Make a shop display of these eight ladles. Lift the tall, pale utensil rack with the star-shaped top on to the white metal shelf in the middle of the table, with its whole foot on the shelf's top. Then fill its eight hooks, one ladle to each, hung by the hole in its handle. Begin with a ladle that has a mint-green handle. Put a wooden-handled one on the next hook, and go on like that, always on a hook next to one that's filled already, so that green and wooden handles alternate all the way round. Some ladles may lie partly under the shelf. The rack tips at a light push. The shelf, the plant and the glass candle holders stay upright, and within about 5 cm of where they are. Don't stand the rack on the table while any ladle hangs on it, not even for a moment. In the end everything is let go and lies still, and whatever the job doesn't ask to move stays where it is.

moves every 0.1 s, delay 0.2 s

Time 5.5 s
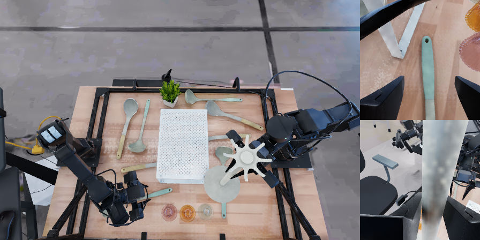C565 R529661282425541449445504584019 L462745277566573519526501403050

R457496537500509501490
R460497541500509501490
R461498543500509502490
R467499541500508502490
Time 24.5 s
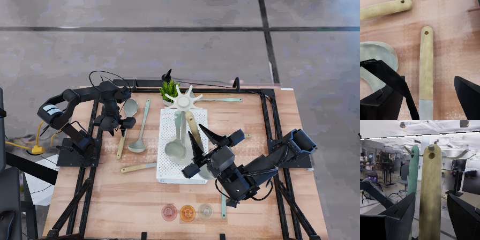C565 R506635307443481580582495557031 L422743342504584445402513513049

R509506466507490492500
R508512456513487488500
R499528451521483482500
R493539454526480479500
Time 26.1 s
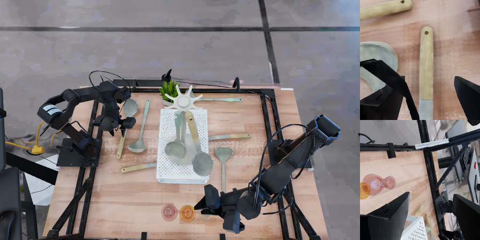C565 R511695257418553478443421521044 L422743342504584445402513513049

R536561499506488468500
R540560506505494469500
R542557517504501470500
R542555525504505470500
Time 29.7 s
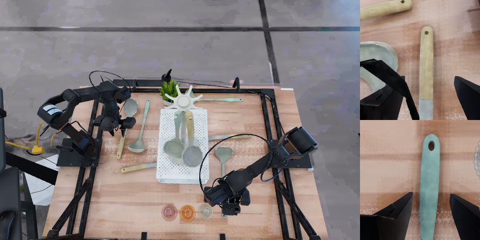C565 R543758268500597474400502507037 L422743342504584445402513513049

R500504499
R500503500501500500470
R501501500500500500470
R501501501500500499481
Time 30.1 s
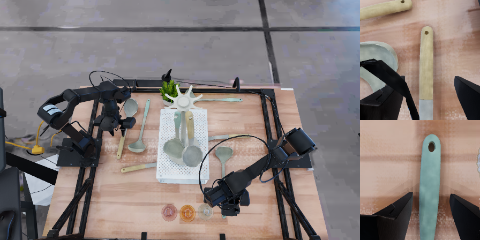C565 R543760267500597474400502507031 L422743342504584445402513513049

R501501501500500499488
R500500500500500500488
R500500500501500500488
R501501501
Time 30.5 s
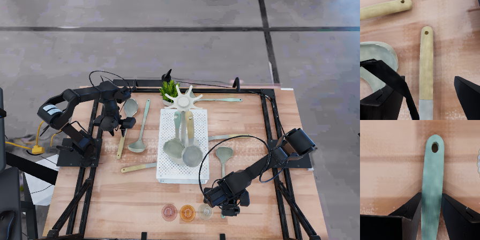C565 R543760267500597474400502507019 L422743342504584445402513513049

hold
hold
hold
R500490499
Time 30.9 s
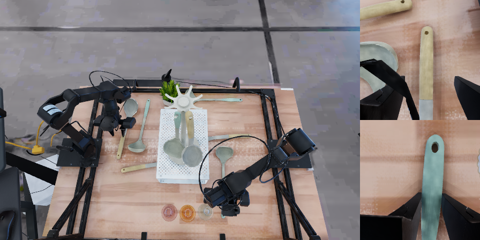C565 R543760267500597474400502507019 L422743342504584445402513513049

R499480498500500501490
R497463494499503506490
R497452491499506509490
R496439488497511514490
R496432489495515518490
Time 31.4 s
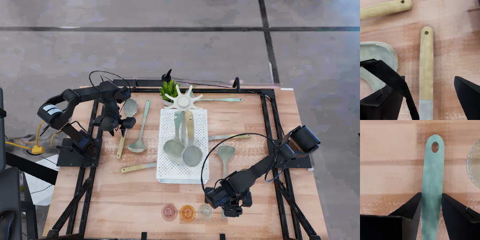C565 R543750266496597475400499510019 L422743342504584445402513513049

R493429498493520520490
R491428506492522520490
R488430517491524520490
R487431522490525520490
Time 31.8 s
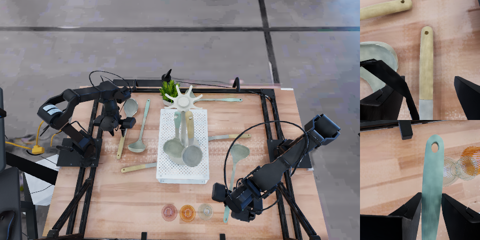C565 R541724263468591473408477532019 L422743342504584445402513513049

R485433527489525519490
R485432528488524519490
R486433529488523518490
R487433530488523518490
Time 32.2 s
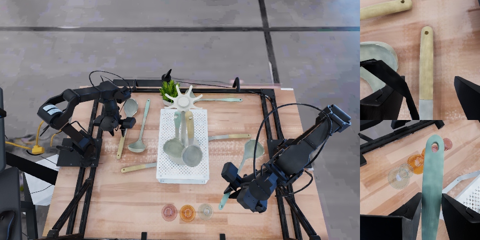C565 R536698272437574479433461563019 L422743342504584445402513513049

R489434532488524518490
R490436535487524518490
R491435537487524519490
R492436538486524519490
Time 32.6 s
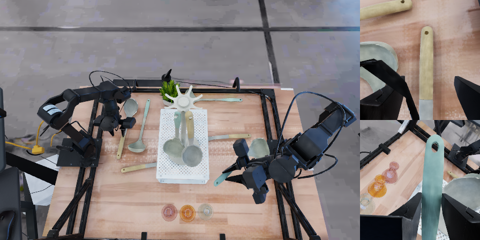C565 R530672284416553494468460586019 L422743342504584445402513513049

R495437539486525519490
R496437540485525520490
R493448536487522517490
R490459532488519514490
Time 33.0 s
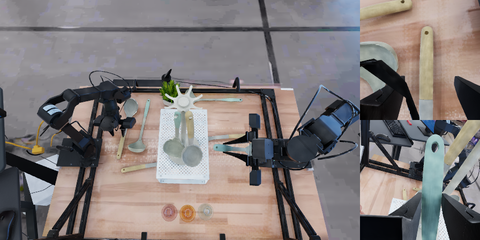C565 R527647299406530517509473596019 L422743342504584445402513513049

R487477522491513509490
R485488515493508506490
R488495508497503503490
R493497504
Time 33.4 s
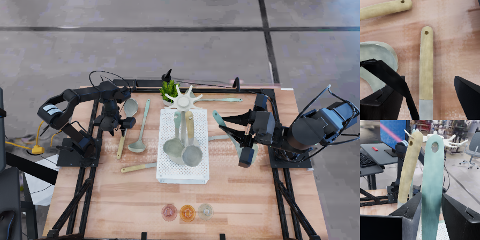C565 R523633311408518536535491593019 L422743342504584445402513513049

R498498501
hold
R501498500
R501498500
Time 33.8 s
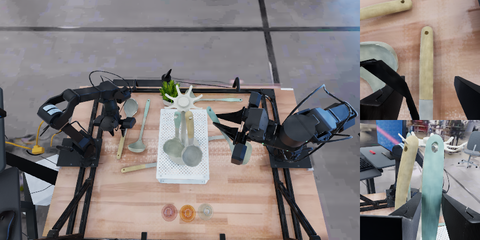C565 R520633312409517537536493593019 L422743342504584445402513513049

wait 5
R496498501499501501490
R493497502499502501490
R493499503
R495502502
R495504501
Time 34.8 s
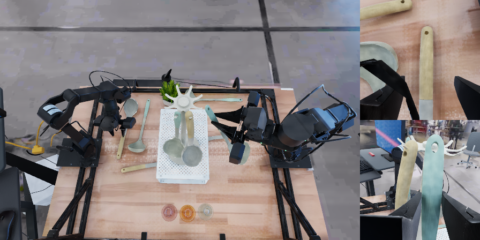C565 R518632313409516538537494593019 L422743342504584445402513513049

R494504501500501499490
R493505502499501500490
R491506503
R491506503501500504490
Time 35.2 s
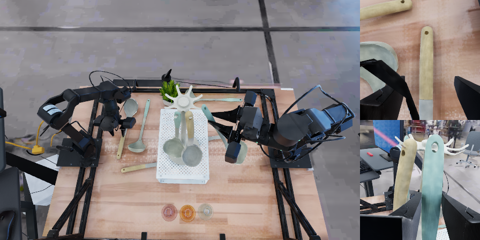C565 R517633313409517539538494592019 L422743342504584445402513513049

R491505504503501507490
R494504502503501504490
R498501501
hold
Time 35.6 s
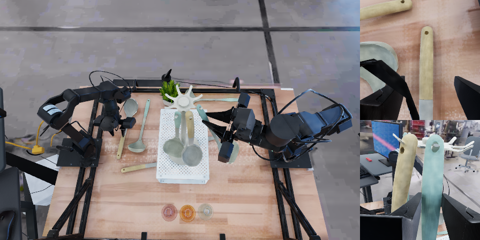C565 R513635315409511540539495592019 L422743342504584445402513513049

hold
hold
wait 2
R500500500500500501514
R500501500500500500513
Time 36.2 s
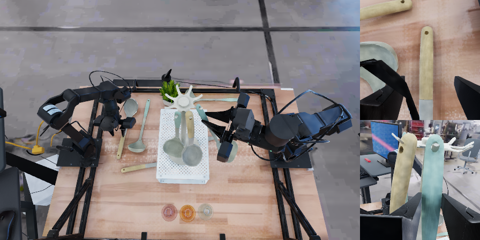C565 R512635315409510540540494592019 L422743342504584445402513513049

R500501500500500500511
hold
hold
hold
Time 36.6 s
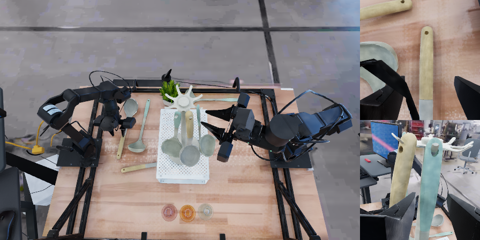C565 R513635315409510540540495592031 L422743342504584445402513513049

hold
R509498497
R517497493499500500500
R530506499492503500500
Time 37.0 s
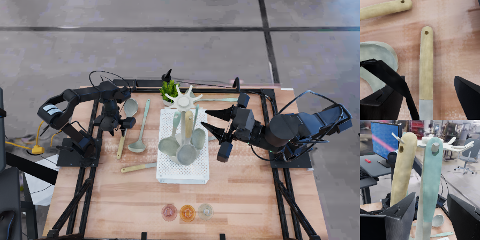C565 R513635315409510540540494592031 L422743342504584445402513513049

R537515508485506500500
R534533523477511500500
R527545533473515500500
R521554536471518500500
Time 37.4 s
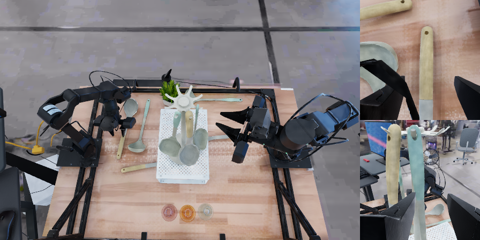C565 R525639316411516544545508589031 L422743342504584445402513513049

R518556534471518501500
R516558531471520500506
R516559530471521499506
R518560527471524499508
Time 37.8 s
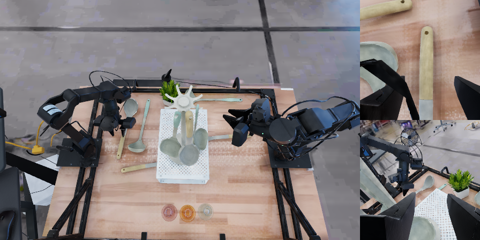C565 R534660330424535555565539565032 L422743342504584445402513513049

R518560525472526499505
R520560521472529498506
R521562520471530497500
R524562515471533497506
